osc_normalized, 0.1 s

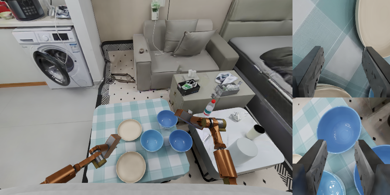R 586 -244 293, 62 11 -78, -33 -86 -38, 21. L 484 196 95, 47 -24 -85, 66 -54 52, 29. Base. Camera 73 1 1056, 67 -1 -74, 0 -100 1

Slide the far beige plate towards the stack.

[-0.096, 0.100, -0.078, 0.064, 0.054, -0.043, 0.53, 0.084, 0.010, -0.037, 0.000, 0.017, 0.024, 0.30, 0.000, 0.000, 0.000]
